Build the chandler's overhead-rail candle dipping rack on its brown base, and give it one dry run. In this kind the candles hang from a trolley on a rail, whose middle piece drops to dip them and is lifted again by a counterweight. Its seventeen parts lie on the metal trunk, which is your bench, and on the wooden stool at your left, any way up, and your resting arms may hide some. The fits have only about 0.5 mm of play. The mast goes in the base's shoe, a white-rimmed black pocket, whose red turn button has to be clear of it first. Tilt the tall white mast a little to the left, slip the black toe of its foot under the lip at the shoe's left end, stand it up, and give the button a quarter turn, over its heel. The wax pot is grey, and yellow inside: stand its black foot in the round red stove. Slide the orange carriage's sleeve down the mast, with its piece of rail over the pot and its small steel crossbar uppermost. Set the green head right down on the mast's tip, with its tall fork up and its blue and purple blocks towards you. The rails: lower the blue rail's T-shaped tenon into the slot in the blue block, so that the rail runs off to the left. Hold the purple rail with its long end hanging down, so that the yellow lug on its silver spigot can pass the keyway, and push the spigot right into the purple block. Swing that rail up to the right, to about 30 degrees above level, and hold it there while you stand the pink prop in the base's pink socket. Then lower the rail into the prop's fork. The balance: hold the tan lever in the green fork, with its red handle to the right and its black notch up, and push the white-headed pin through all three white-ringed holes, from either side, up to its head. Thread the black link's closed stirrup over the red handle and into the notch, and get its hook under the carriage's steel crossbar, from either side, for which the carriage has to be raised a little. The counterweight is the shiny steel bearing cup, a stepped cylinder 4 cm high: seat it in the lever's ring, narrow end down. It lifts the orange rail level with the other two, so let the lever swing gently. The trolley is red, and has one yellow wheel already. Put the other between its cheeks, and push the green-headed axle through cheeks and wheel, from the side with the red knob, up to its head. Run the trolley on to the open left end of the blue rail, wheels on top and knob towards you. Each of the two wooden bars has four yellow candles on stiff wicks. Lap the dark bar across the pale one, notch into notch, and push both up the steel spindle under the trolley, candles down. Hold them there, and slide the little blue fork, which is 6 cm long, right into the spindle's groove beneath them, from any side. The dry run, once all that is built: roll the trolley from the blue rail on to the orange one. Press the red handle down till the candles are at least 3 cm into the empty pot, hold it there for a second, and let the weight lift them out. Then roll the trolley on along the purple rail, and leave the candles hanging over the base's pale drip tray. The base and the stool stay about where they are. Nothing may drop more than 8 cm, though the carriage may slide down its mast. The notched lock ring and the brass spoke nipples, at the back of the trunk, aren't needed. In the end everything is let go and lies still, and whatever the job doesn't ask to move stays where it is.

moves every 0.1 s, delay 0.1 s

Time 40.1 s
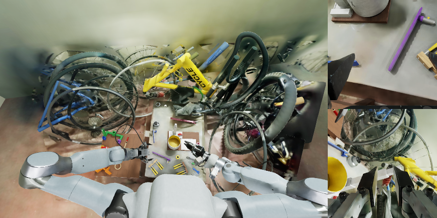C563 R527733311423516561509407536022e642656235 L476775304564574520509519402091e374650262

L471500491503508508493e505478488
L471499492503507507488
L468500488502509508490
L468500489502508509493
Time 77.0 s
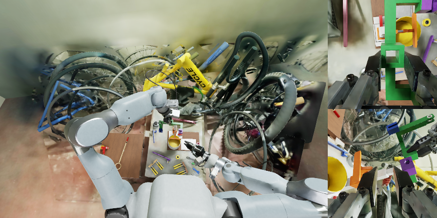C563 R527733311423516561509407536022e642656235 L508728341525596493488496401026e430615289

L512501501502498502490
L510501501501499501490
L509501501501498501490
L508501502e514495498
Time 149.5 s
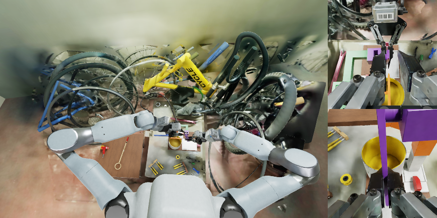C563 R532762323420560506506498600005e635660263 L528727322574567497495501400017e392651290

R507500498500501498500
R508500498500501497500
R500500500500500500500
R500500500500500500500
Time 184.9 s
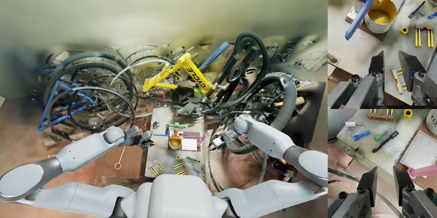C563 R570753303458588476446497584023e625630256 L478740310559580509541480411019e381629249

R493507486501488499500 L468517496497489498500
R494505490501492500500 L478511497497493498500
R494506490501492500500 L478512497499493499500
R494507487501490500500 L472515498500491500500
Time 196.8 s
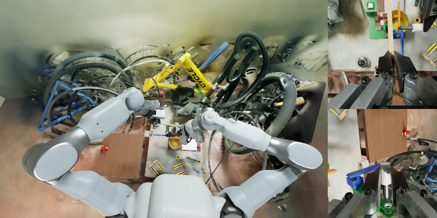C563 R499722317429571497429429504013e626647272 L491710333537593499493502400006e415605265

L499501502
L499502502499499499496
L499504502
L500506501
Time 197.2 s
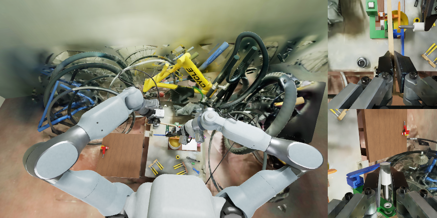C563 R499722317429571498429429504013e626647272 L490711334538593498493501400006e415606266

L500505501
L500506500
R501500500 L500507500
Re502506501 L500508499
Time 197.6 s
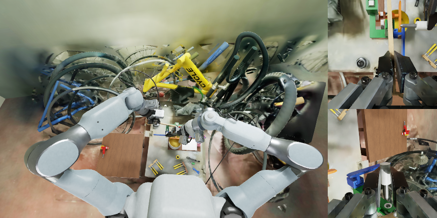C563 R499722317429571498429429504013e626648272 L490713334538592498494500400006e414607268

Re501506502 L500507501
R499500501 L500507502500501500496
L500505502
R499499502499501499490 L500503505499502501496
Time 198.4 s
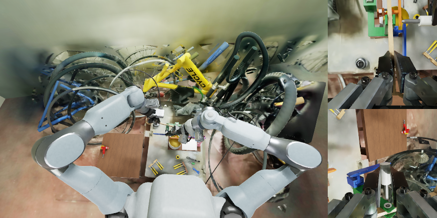C563 R498721319429571498429429506013e625649273 L490717336537593494490498401006e416608272

R500498506e500505503
R499499503
hold
hold
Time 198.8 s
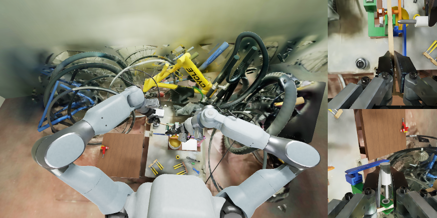C563 R498720320429570498430429508013e625650274 L490717336537593494490498401006e416608272

hold
R501501499499499500509 L502499501500500500509
L503499501
R501502501500498500500 L502500501
R502502500
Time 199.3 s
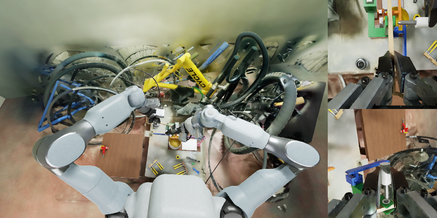C563 R498720320429570496429429507014e625650274 L490717336537593494489498401006e417608273

R501501503
R501500504
R501500505
R501500504e500507504
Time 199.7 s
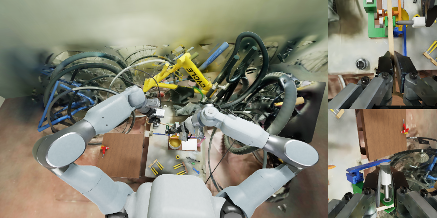C563 R499721321429570496429429507014e625650275 L491717336537593494489498401006e417608273

R500500505e500508504
R500500505
R501500504
hold
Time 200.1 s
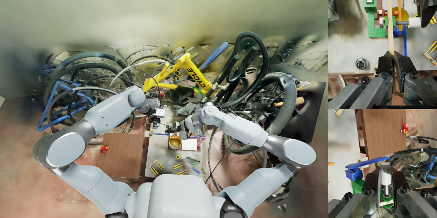C563 R499720323429570496430429507014e625652275 L491717336537593494489498401006e417608273

hold
hold
L500499500500500499522
L500499500500500500522
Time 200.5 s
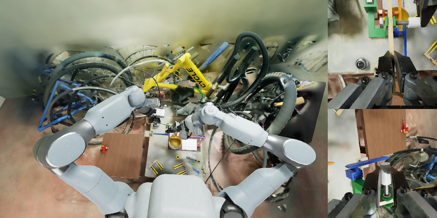C563 R499720323429570496430429506014e625652276 L491717337537593494490498401009e417608273

L500500498500500500515
L500501497
L500501496
L499500497
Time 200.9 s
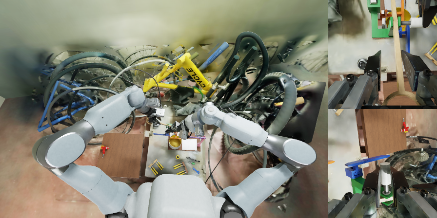C563 R499720324429570496429429506014e625652276 L491716337538593495490499401026e417608273

L499500497
L500500497
L500500497
L499500497
L499500498
L499500498
L499500498
L499501498
L499501498
L500500498
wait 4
R500500500499499501500
R501499501
R501500504
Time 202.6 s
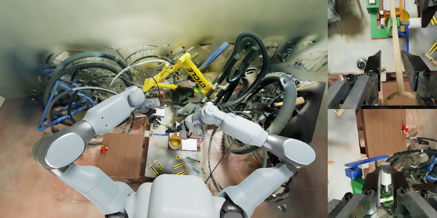C563 R499720323429570495430429506014e625652276 L491716337538592495490498401026e417608272

R501502504
R500502504
R499501505
R499500504
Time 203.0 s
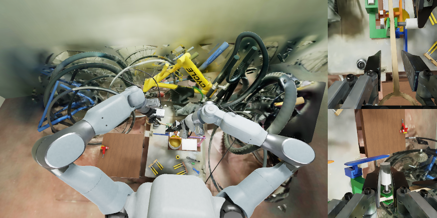C563 R499721324428570495430429506014e624653276 L491716337538593495490498401026e417608272

R500499504e500507503
R502499504e502509502
R503499505
R503500506
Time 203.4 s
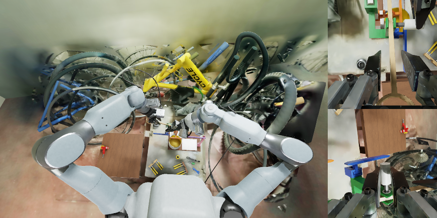C563 R499721325429570494430429506014e624654277 L491716337538593495490498401026e417608272

R503501507
R502502508
R500502509
R500500500500500500500
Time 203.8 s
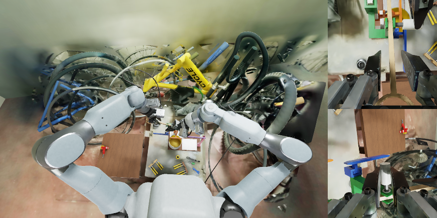C563 R499721326428569493430429506014e624655278 L491716337538593495490498401026e417608272

R500500500
hold
R500500502
R501500502
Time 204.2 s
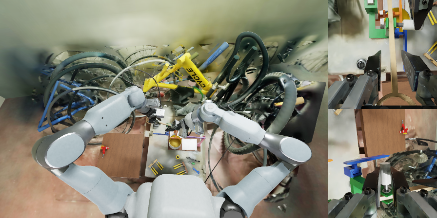C563 R498721325428569493430429506014e624655278 L491716336538593495490498401026e417608272

R501499503498500500500
R502498504496500500500
R502499506
R502501506
R501501506
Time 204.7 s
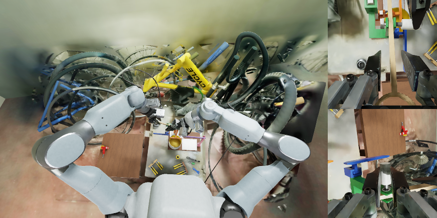C563 R499720326428569490430429508014e623655279 L491716336538593495490498401026e417608272

R500501506e500508503
R500500505e500510503
R501499505
R502499506
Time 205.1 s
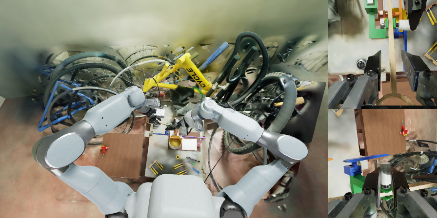C563 R499721327429569490430429507014e623656280 L491716336538593495490498401026e417608272

R503499507
R503500507
R503501507
R502500505e502509501
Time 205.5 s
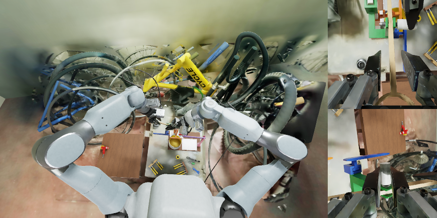C563 R499721328428569490430429508014e623657280 L491716336538593495490498401026e417608272

R501500505e502510501
R501500505
R502500504
R502500504
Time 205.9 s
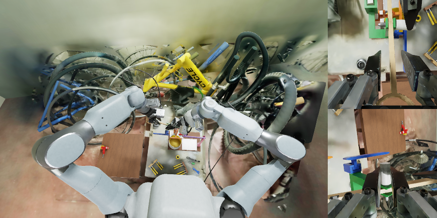C563 R499721328428569490430429508014e623659281 L491716336538593495490498401026e417608272

R502500504
R502500503
R502500503
R502500503
R502500503
R502500503
R501500503
R501500503
R501500502
R501500502
R501500502500501500514
R501500502500501500511
R500500500500499500507
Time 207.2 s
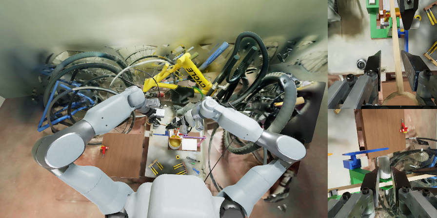C563 R499721329428569491430429509020e623659281 L491716336538593495490498401026e417608272

hold
R498500498
R498500497
R498500497
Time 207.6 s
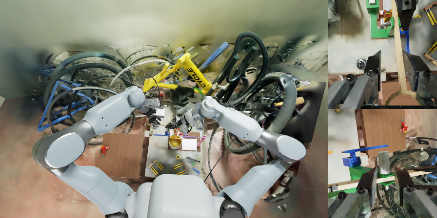C563 R500721330429569491430429508024e623659281 L491716336538593495490498401026e417608272

R498500497
R499500497
R499499498
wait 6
R506493499 L495491502
R512486498 L491481504
R516484500 L492477504
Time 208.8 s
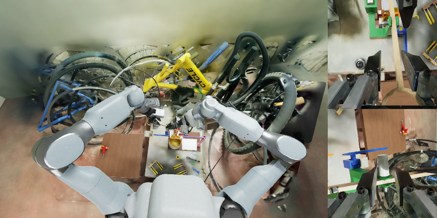C563 R501719329429569490430429508024e624659280 L490714336537593494489497401026e416608271

R516485500 L494480499502500499500
R510491501 L503490485504503499500
R504497502e504509497 L511499472505505498500
Re503512500 L512502471503505499500
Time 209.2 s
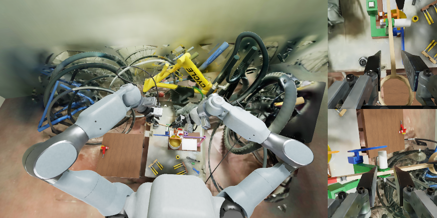C563 R506714329429569490430429507024e626658276 L489708333539592497488502401026e414606266

L512508472503506501500
L515513472504507502500e495500495
L516516468503509502500e497500497
L511510478502506501500
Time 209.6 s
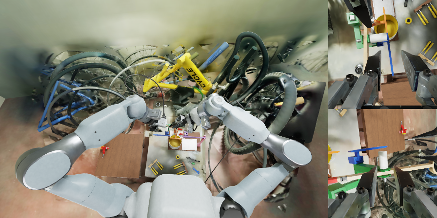C563 R506714329429569490430429507024e627660277 L495712322537593498479507402026e412605261

Re502509500 L510515482502506503500
Re502511500 L513521481503508504500
L515527476502510505500
L510520482501507504500
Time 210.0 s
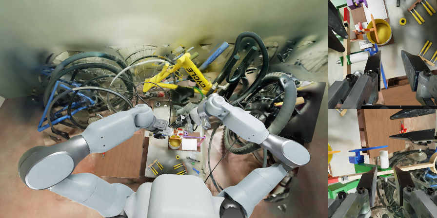C563 R506714329429569490430429508024e627663277 L500718314533594498469509405026e415604263

L510521485501507503500
L513526486503508504500
Re502509500 L515531481502509505500
Re502511500 L510521486501506503500e512504518
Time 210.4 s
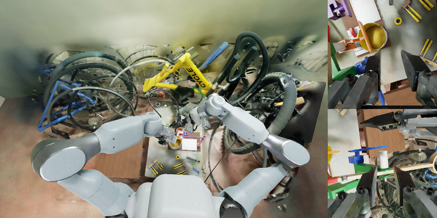C563 R506714329429570491430429508024e627664277 L506729308527596498457511410026e423603269

L510522488501505502500e509508521
L515527488502506501500
L516532484501508502500
L510522489500506502500
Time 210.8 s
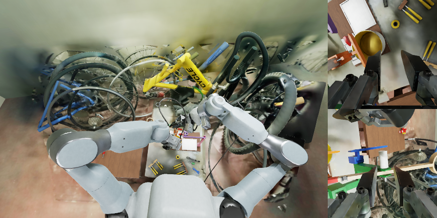C563 R506714329428569490430429508024e627666277 L510738304525597499451512414026e428605276

Re501509500 L512522491500504500500e506517526
Re501510500 L517527492502504499500e505523533
L519532486500505498500
L513522488500504499500
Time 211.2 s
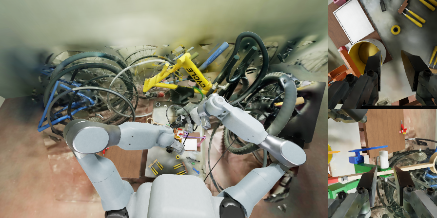C563 R506714329429569490430429508024e627668278 L516748301525597500446514417026e433611286

L513521491499502497495
L519526493500501495495e500532531
Re501509500 L520532491499500495500e501540536
Re501510500 L516521491498500496500
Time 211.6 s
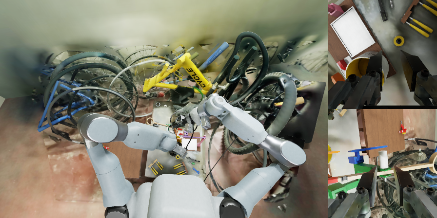C563 R506714329429570491430429508024e627669278 L523759298531595500444518419023e437621297

L516520494497498496500
L522524497496496495500
L523529493494495494500e502545528
L515519496496496496500e495535519
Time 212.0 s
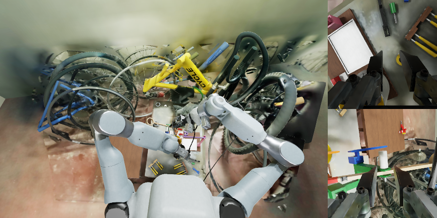C563 R506714329428569490430429508024e627671278 L530767297536593497448518416022e439631305

Re501509500 L516518496494494498500
Re501510500 L521518498493493498500
L520520498493494498500e505534515
L515514499495495498500e499528511
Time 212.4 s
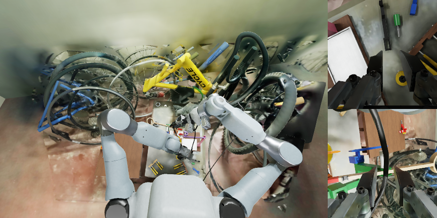C563 R506714329429569491430429508024e627673278 L537774295539592493456512411022e440644312

L512511499495495499500
L511509500495495499500
Re500508500 L510509500495496500500
Re500510500 L508507499496497500500
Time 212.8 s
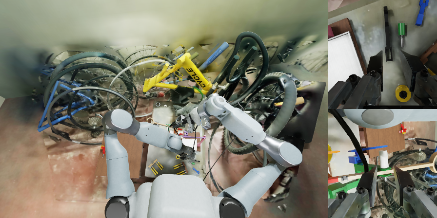C563 R506714329429569491430429508024e627673278 L541779295541590489463506407022e441652315

L508506499497498500500
L507506499497498500500e500515504
L507506499497498500500e499516504
L507505499497497500500
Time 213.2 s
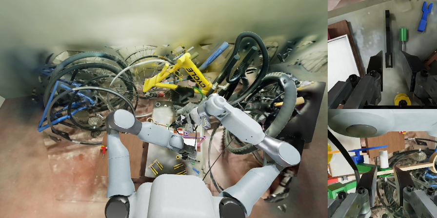C563 R506714329428569491430429508024e627675279 L544781294541590486465501406022e442657316

L505504499498498500500
L503502499
hold
hold
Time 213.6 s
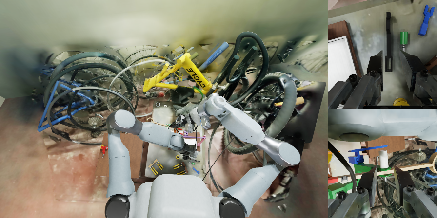C563 R506714329428569491430429508024e627675279 L545782294541590485468499405022e443660317

hold
L504508499
L507515499
L507518498
L506516499
L505513499e501518502
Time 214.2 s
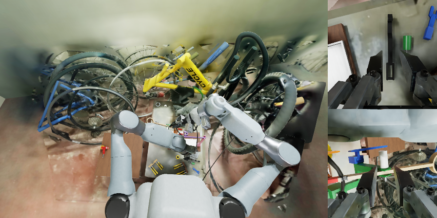C563 R506714329428569491430429508024e627675279 L548787294542590485467499405022e446664318

L502507500e496514502
L502505499
L503506501
L503507500
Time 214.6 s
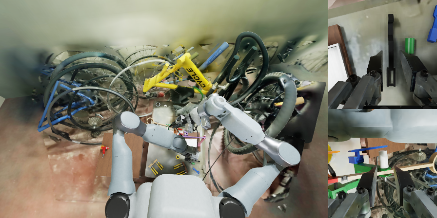C563 R506714329428569491430429508024e627675279 L549790293542590485467499405022e446668318

L503507499
L502508499
L502507499e498511501
L501504500e497508500
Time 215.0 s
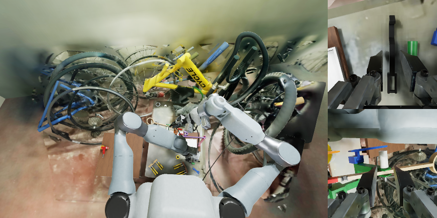C563 R506714329428569491430429508024e627675279 L550793293542590485467499406022e448671319

hold
L499500501500500499478
L499500501500500499478
L498500500500500500488
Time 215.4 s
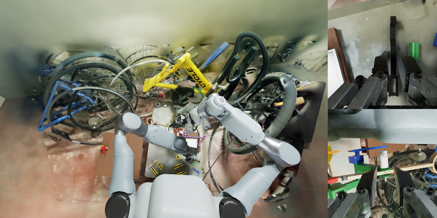C563 R506714329428569491430429508024e627675279 L551794293542589485467500406009e447673319

hold
hold
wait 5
R498497497502504507500 L492488498499499499496
R496494495504507514500 L485475496499498498496
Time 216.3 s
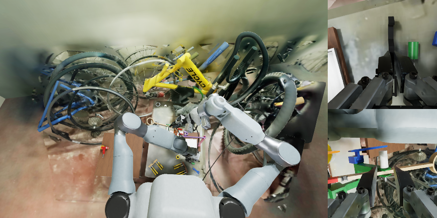C563 R505714329427568492432427508024e628676277 L550793292542589485467499405006e446672319

R499498492502504509500 L491480497
R498499491501503507500 L486487492498497496496
R496494494502505511500 L475489488496494494496
R499497494501504511500e512499476 L471491488496494494496
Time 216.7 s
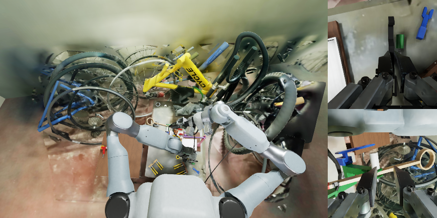C563 R504711328417556501444417510024e633680269 L544786291547587485472499404006e435669317

R498498493501504510500e510494479 L472492484496494493496
R498498493501505509500 L470494484495493492496e454500483
R497498492501505510500 L466496482493492492496e451502479
R497498492500505511500 L466495485493492492496
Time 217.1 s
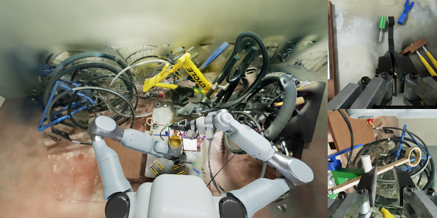C563 R503710326410542509459410511024e638681260 L532783286558580485481495402006e415670310

R497498492499505512500e507495481 L466495486493491492496
R497499493499505511500e506491485 L470495486493492493496
R498501493497505510500 L470495486492492492496
R497500493496506512500 L468495489491491490496
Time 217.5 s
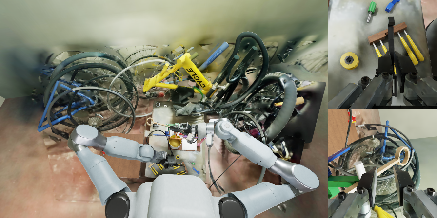C563 R502708325405525517478404515024e641680252 L517780280571569486493486401006e393671295

R498501494497505509500 L474498493493492493496
R497502493495505510500e502494494 L474499495492491494496
R496499495493507514500e501493496 L470496494490490491496
R497504494491508513500 L467499498489488491496
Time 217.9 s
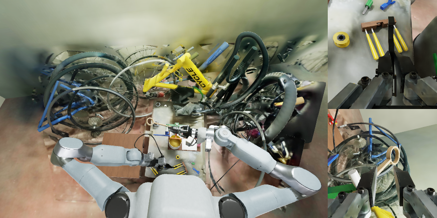C563 R501707324403511524494402521024e642681249 L507778277579560487502476403006e380673281

R496504494490508513500 L470499501488487491496
R495504494489508513500 L473499503487487491496
R495505495489508513500e498497507 L474501504487487492496
R494504495490509512500e497495512 L476500508488488492496
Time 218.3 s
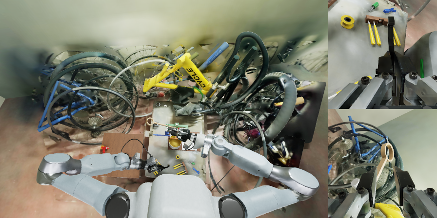C563 R500707323407496536517407534024e642682248 L496777277589546492514458410006e371675264

R494505495491510510500 L478500509488488492496
R493503493497510509500 L480500512488488493496
R492504492502510507500 L481499512487488493496
R492508490508508503500e489504529 L482497516488487493496
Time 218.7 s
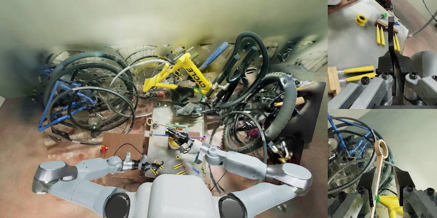C563 R498708323415486551535413535024e640683254 L488775281594533501522440423006e368677256

R492510489512507499500e486501534 L483496517489487493496
R492517489514504496500 L485493518490486492496
R493521489515501495500 L486491520490486492496
R494529490514500493500e484502528 L487488521491487491496
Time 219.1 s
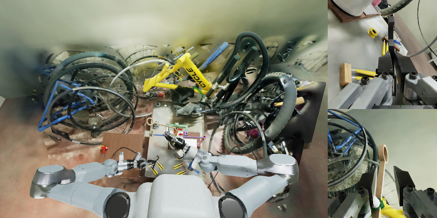C563 R495712318419476554536408514024e635686266 L482772288596523516528425440006e367678252

R494532490513498492500e482497532 L488486523492487491496
R493535488511496491500 L490485522492486491496
R494537490509496491500 L492484521492487490496e501498503
R497524494504498495500e486495521 L497489511496493493496e502498509
